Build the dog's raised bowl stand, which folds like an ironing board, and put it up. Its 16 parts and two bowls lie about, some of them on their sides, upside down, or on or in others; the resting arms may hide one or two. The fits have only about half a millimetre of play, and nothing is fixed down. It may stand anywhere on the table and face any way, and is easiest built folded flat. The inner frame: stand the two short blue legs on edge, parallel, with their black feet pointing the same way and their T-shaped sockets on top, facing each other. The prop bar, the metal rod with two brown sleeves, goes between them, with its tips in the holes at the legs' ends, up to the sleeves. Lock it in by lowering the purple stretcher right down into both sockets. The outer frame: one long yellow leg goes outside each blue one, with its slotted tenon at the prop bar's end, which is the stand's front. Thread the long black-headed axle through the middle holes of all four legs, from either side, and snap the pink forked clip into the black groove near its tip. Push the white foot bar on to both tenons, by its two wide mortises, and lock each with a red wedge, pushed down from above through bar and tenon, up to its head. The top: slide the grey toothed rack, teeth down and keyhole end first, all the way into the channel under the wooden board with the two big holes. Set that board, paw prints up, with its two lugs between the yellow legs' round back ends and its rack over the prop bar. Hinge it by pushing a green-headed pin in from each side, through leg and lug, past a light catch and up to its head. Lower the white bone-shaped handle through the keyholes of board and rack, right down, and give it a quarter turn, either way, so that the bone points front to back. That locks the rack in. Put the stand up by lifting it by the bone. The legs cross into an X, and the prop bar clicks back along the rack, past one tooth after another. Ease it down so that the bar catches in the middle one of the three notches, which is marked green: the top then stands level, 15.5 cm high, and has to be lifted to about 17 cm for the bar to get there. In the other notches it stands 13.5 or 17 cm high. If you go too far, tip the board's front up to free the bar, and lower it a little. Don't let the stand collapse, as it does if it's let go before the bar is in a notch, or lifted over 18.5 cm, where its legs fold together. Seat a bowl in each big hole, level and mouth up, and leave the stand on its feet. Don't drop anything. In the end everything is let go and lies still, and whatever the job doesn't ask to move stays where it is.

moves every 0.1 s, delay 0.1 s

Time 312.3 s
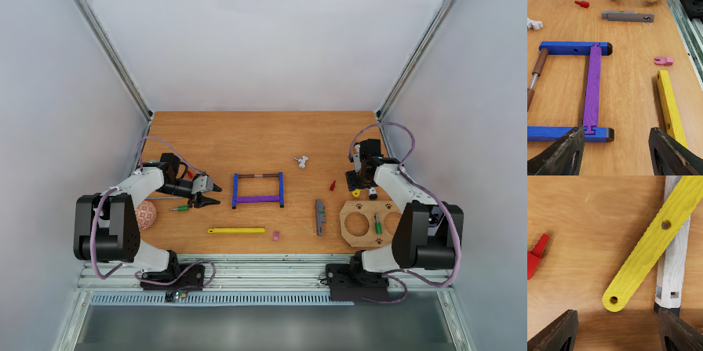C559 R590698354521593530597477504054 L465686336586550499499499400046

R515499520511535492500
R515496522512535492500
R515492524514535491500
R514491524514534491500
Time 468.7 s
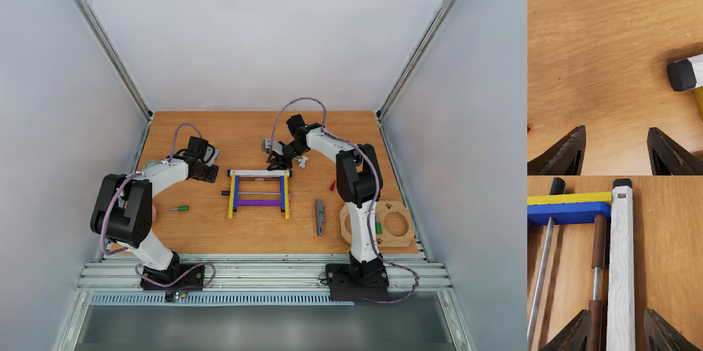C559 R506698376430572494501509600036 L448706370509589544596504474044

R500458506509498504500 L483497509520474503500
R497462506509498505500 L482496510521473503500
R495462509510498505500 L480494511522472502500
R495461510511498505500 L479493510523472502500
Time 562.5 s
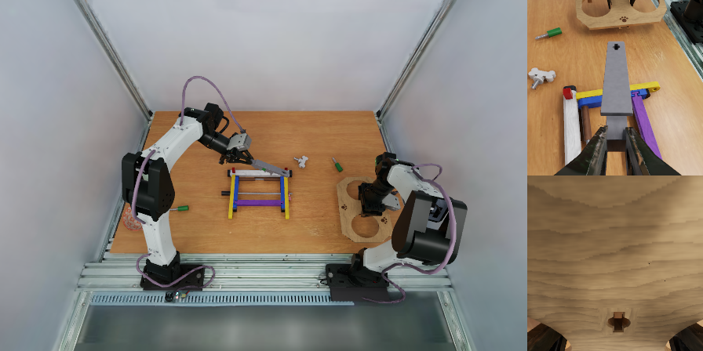C559 R592707332495600495489495401064 L492669360580555478477496403014

R493507519505507499490
R496507513504506500490
R497507508503504500490
R497508504502504500490
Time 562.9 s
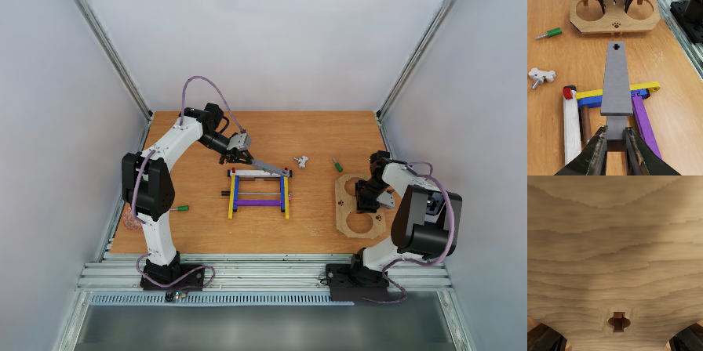C559 R591710337496600499484498401064 L492669360580555478477496403014

R497507502501503500490
R497507502
R497507503
R497507502
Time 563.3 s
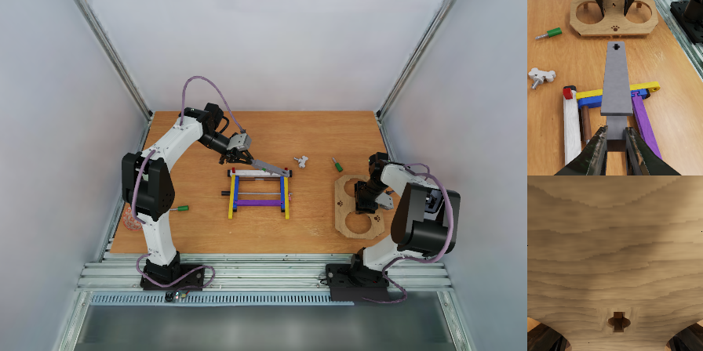C559 R591712337496600499483498401064 L492669360580555478477496403013

R497504502
R497502502
R497502502
R497502502
R497502502
R497502502
R497502502
R497502502
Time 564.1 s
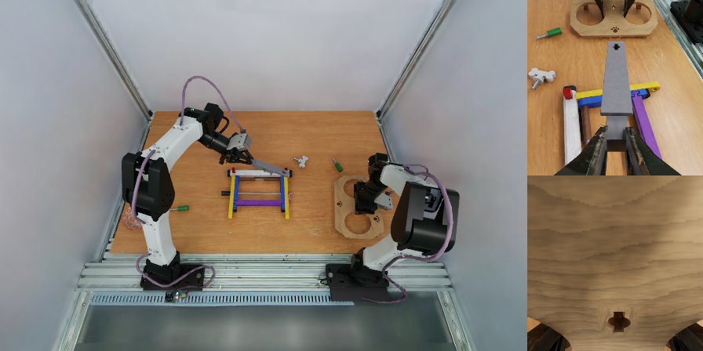C559 R591713337496600499483498401064 L492669360580555478477496403013

R497502502
R497502501
R497501501
R498501500
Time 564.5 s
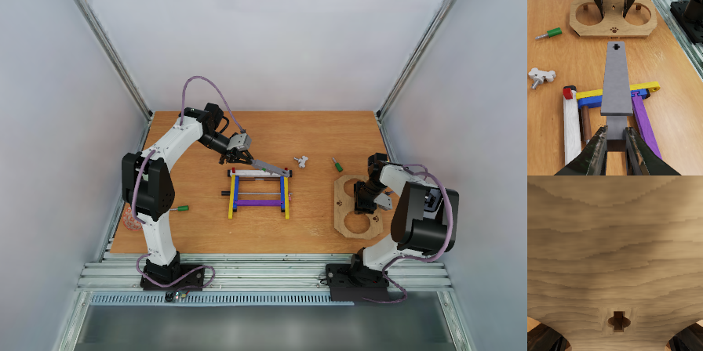C559 R590713337496600499482499402064 L492669360580555478477496403013

R498501500
R498501500
R498501500
R498501500500500501530
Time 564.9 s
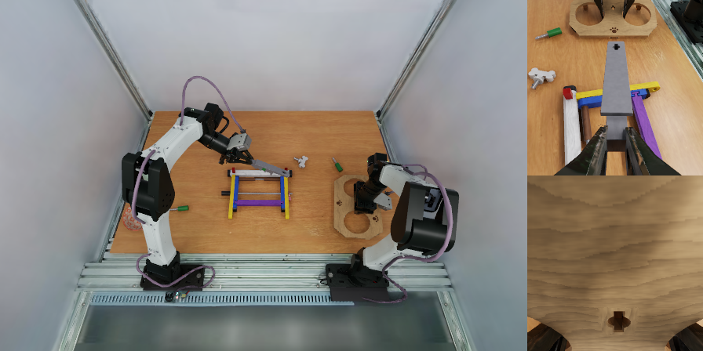C559 R590713337496600499481499402064 L492669360580555478477496403013

R498501500500500501530
R498501500500500501528
hold
R500499498
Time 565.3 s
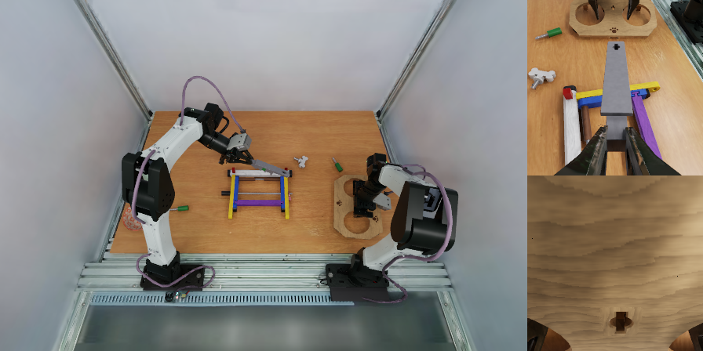C559 R590714338496600500482499402092 L492669360580555478477496403013

R500499498
R500499498
R501488498
R501478498
R501477499
R503470503
R505468504503500499500
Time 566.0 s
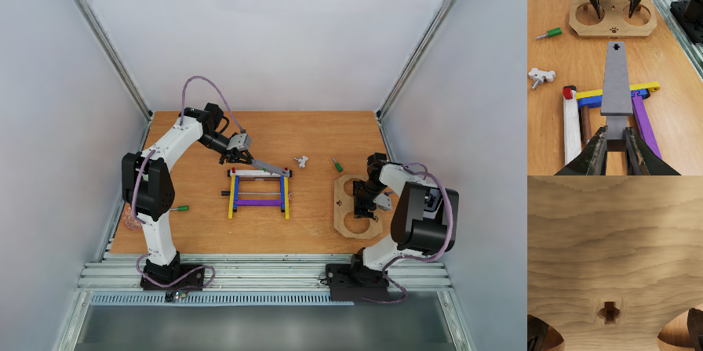C559 R589711336495600498482497402092 L492669360580555478477496403013

R505468504
R505471503
R505474501
R505478501
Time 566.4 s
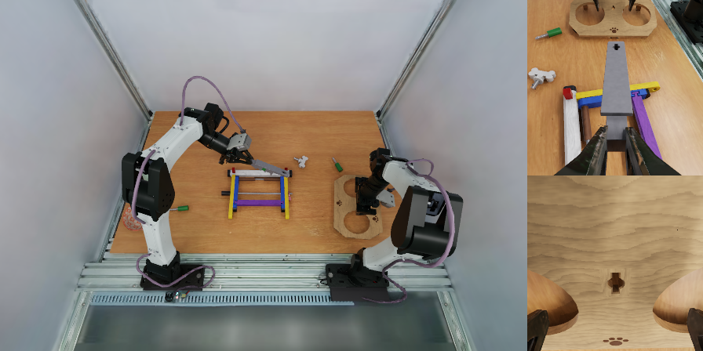C559 R590706337495600498482497402092 L492669360580555478477496403014

R505481502503492500500
R506483503504483500500
R506485504504476501495
R506485505505471501495
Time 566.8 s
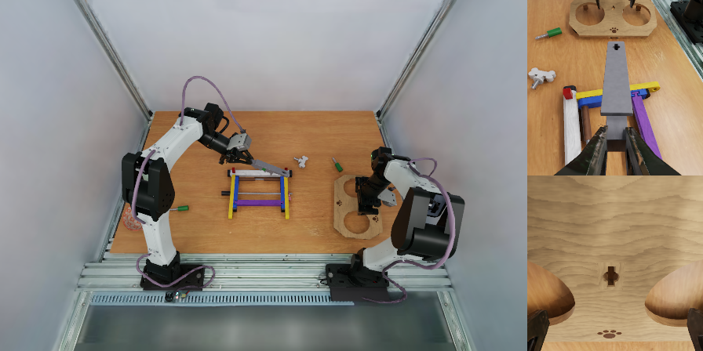C559 R590705336494600497488496401092 L492669360580555478477496403014

R505485506505469501500
R505486505506468501500
R504487505506468501500
R505488505506468502500
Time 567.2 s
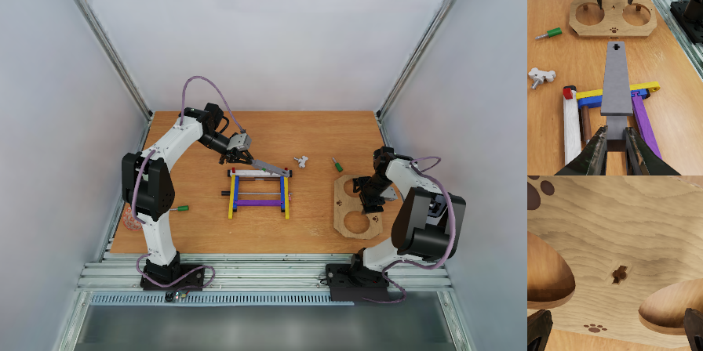C559 R590704336493600497518498402088 L492669360580555478477496403013

R505487505506468502500
R505487505506467502500
R505487506506467501500
R504488506506467502500
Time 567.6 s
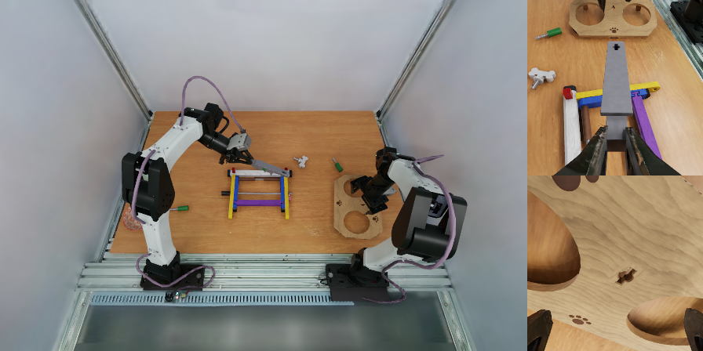C559 R590704336491600497541501409088 L492669360580555478477496403013

R504489506507467502500
R505489506507467502500
R504490505507467502500
R504490505507467502500
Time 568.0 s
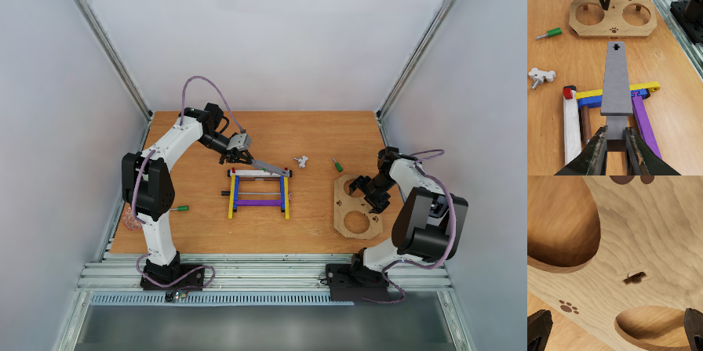C559 R590703336489599498568506427088 L492669360580555478477496403013

R504490506507467502500
R504490506507468502500
R504490507508468502500
R504490506508468502500
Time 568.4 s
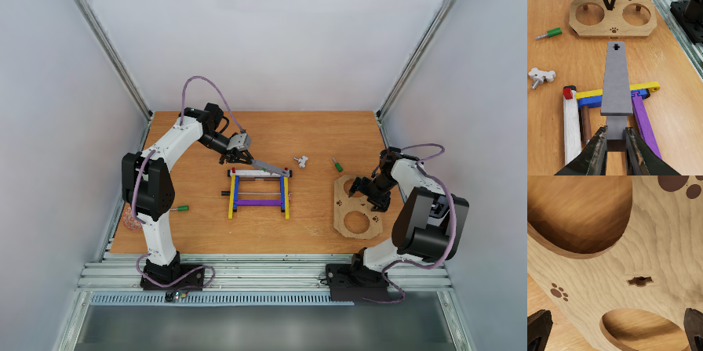C559 R590703336487599498584510446088 L492669360580555478477496403013

R504491506508468502500
R504491506508467502500
R504491506508467502500
R504491507508467503500
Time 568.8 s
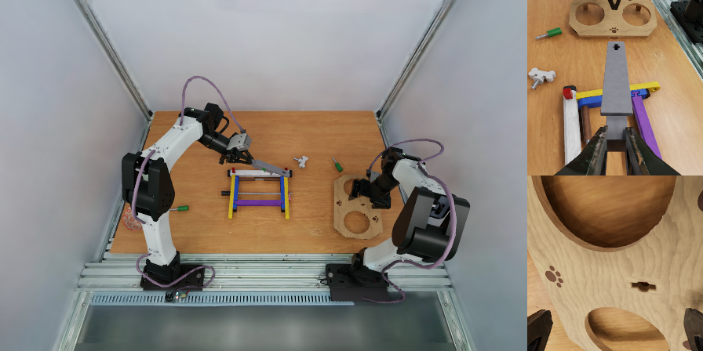C559 R590702335485599499596514475088 L492669360580555478477496403013

R504491507508468503500
R504491506508468503500
R503491506509468503500
R503491506509467503500
